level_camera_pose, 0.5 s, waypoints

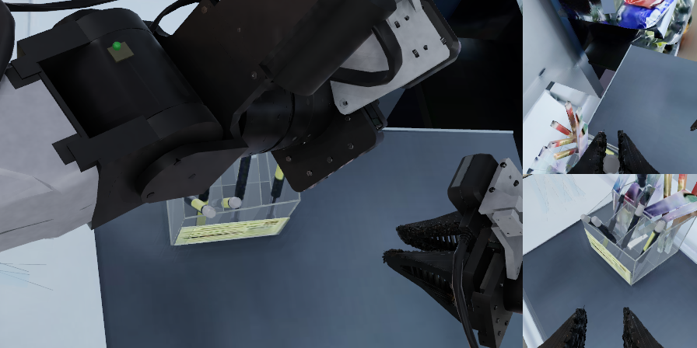R 267 549 281, -72 57 41, 48 -2 88, 25. L 180 434 340, 64 53 55, 56 18 -81, 10. Camera 717, 22 83 50, 97 -26 0
R567637320428557541548498588025 L545608335564553555556518419010

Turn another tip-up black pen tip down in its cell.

R566637320427556540548500588026 L548617336558555560557525422000
